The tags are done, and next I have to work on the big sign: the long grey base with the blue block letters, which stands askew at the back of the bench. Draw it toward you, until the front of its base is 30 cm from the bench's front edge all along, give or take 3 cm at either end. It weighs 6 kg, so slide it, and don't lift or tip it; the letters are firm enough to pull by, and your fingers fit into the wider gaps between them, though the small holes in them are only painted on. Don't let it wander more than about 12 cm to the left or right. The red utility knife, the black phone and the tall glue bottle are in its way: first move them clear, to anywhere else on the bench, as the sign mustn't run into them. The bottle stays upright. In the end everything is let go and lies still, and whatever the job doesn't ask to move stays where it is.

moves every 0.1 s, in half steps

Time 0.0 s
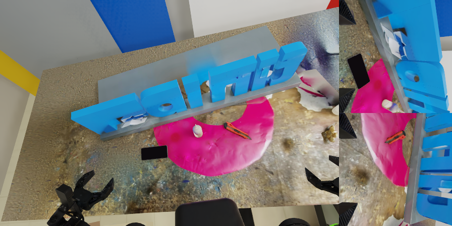C563 R603738289467558574591499542103e572718176 L382707277527557577595498468104e402716177

L502502504e498500502
L505504516502506500500e495502510
L511508533502514498500e490506521
L516516547504520498500e485508535
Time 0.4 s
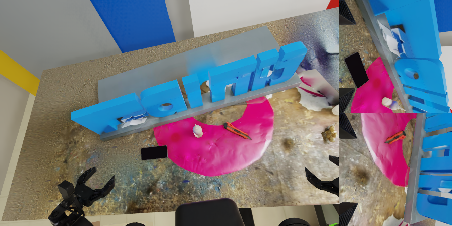C563 R603738289467558574591499542103e572718176 L383708280531557576593498464104e401716179

L525520562504526498500e483510543
L532528571504530498500e478508550
L542534580504534502500e477508556
L550544582502536502500e477506562
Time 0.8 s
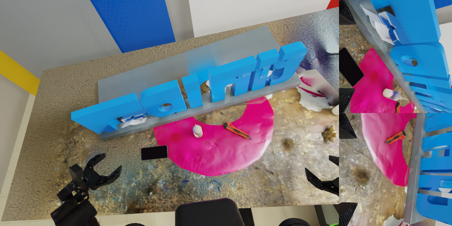C563 R603738289467558574591499542103e572718176 L390715296548555569582500443104e397718190

L560552583500540504500e475502568
L566562579497542508500e474498570
L571570572497544512500e475494568
L571578560495544514500e477490566
